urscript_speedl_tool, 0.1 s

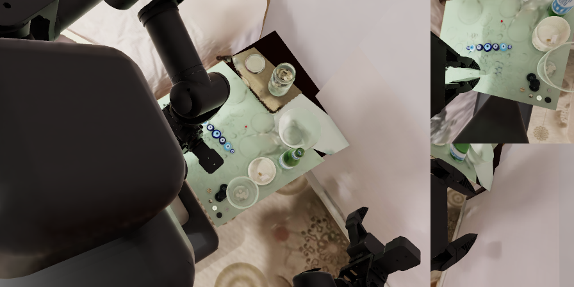R 406 826 -28, 55 59 59, 73 0 -68, 94. L -79 950 184, 0 100 0, -74 0 -67, 20. Camera 986, 0 98 19, 100 0 0

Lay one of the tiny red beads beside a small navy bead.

speedl(in_tool([0.000, 0.000, 0.000, 0.00, 0.00, 0.00]), a=5) # right
rq_move(0) # right
speedl(in_tool([0.017, 0.026, 0.008, 0.00, 0.00, 0.00]), a=5) # left
rq_move(201) # left
